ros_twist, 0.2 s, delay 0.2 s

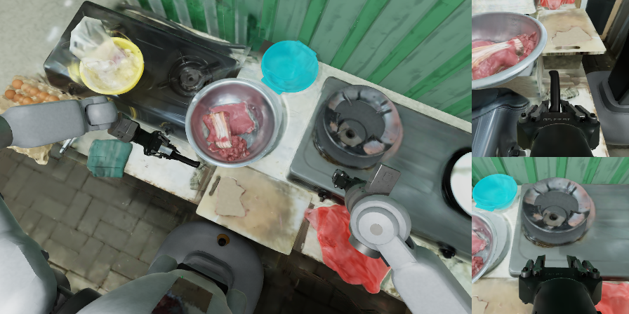R 478 -239 221, 47 1 -89, 0 -100 0, 46. L 355 272 -2, 4 -69 -72, -100 -2 -4, 25. Camera 237 -18 988, 20 10 -97, 42 -91 0

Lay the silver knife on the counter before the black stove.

right_twist: {linear: {x: 0.000, y: 0.000, z: 0.000}, angular: {x: 0.00, y: 0.00, z: 0.00}}
right_gripper: {position: 0.046}
left_twist: {linear: {x: 0.008, y: 0.005, z: -0.139}, angular: {x: 0.00, y: 0.00, z: 0.00}}
left_gripper: {position: 0.000}
